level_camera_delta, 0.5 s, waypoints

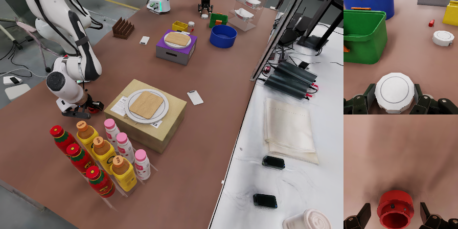R -379 817 627, 3 94 35, -99 0 11, 81. L 358 825 1766, -5 57 -82, -100 0 7, 62. Camera 841, 5 80 59, 100 -6 0

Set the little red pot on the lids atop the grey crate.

R500499500499499500496 L499499501500500501460
